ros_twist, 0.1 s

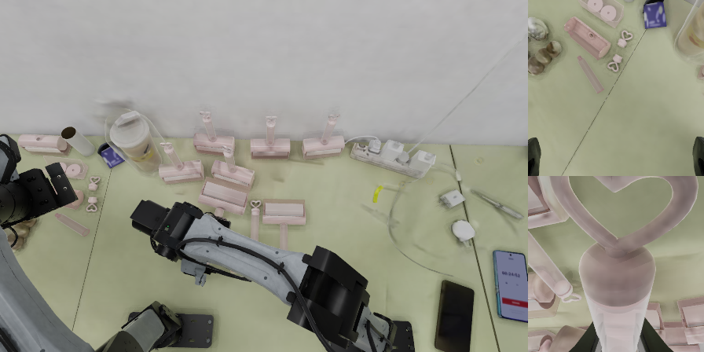R 224 131 111, 35 -10 -93, 21 98 -3, 20. L 216 410 314, 36 30 -88, 52 -85 -8, 98. Camera 57 11 811, 39 1 -92, 3 -100 0

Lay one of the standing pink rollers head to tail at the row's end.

right_twist: {linear: {x: 0.002, y: 0.019, z: -0.036}, angular: {x: -0.14, y: 0.02, z: 0.19}}
right_gripper: {position: 0.000}
left_twist: {linear: {x: 0.000, y: 0.000, z: 0.000}, angular: {x: 0.00, y: 0.00, z: 0.00}}
left_gripper: {position: 0.098}
